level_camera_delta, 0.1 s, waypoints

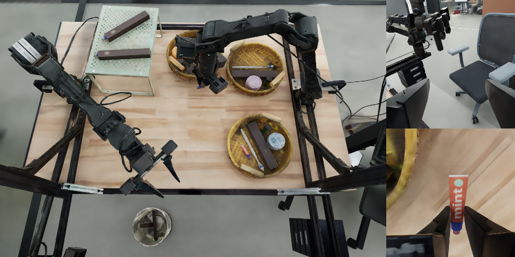R 37 776 464, -8 99 -10, 64 -2 -77, 13. L -64 640 64, 70 20 -69, -72 11 -69, 55. Camera 854, 0 94 34, 100 0 0

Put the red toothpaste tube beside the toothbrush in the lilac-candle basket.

R612470617500547500495 L500501500500499500501
